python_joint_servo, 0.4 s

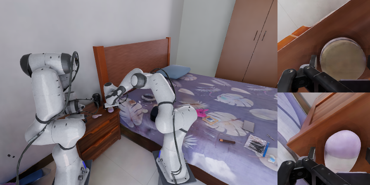R joints 18 54 18 -83 -36 144 46, 648 101 11, 25 2 -97, -15 99 -1, 89. L joints 1 13 7 -153 -5 164 1, 403 366 16, -2 0 -100, -18 98 0, 89. Camera -535 -9 794, 88 -14 -45, -16 -99 0
right.servo_j([0.320, 0.942, 0.320, -1.456, -0.636, 2.517, 0.805])
right.gripper.move(0.089)
left.servo_j([0.016, 0.219, 0.116, -2.668, -0.089, 2.860, 0.018])
left.gripper.move(0.089)

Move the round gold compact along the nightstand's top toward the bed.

right.servo_j([0.308, 0.945, 0.328, -1.460, -0.633, 2.542, 0.771])
left.servo_j([0.039, 0.273, 0.085, -2.660, -0.119, 2.927, 0.069])
